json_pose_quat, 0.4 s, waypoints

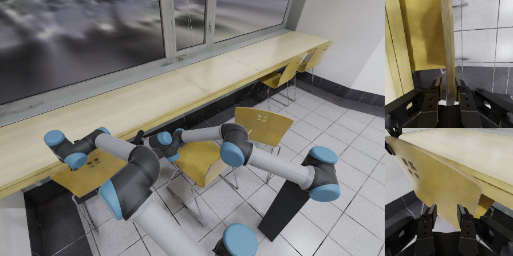R 779 396 48, 63 61 -48, 69 -72 0, 33. L 835 684 68, 25 3 -97, -97 6 -24, 20. Camera -70 564 941, 58 -46 -68, -62 -78 0
{"right": {"position": [0.779, 0.396, 0.048], "rotation": [0.192, -0.799, -0.321, -0.470], "gripper": 0.033}, "left": {"position": [0.835, 0.684, 0.068], "rotation": [0.100, -0.682, 0.721, -0.075], "gripper": 0.020}}

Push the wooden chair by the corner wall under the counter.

{"right": {"position": [0.777, 0.381, 0.066], "rotation": [0.191, -0.799, -0.322, -0.471], "gripper": 0.060}, "left": {"position": [0.860, 0.678, 0.075], "rotation": [0.102, -0.675, 0.726, -0.078]}}
